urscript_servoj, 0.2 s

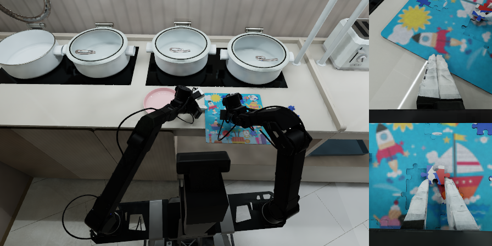R joints 21 116 -64 -3 -18 21, 438 -210 26, 67 -5 -74, -9 -100 -1, 24. L joints -36 151 -118 -1 -27 17, 489 -102 14, 36 -79 -50, -91 -41 -1, 0. Camera -113 44 809, 54 -4 -84, -6 -100 0
servoj([0.3722, 2.0263, -1.1110, -0.0506, -0.3195, 0.3659]) # right
rq_move(193) # right
servoj([-0.6280, 2.6440, -2.0672, -0.0143, -0.4643, 0.2918]) # left
rq_move(255) # left

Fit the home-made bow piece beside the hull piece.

servoj([0.3819, 2.0366, -1.0997, -0.0680, -0.3275, 0.3769]) # right
rq_move(207) # right
servoj([-0.6283, 2.6548, -2.0842, 0.0042, -0.4573, 0.2882]) # left
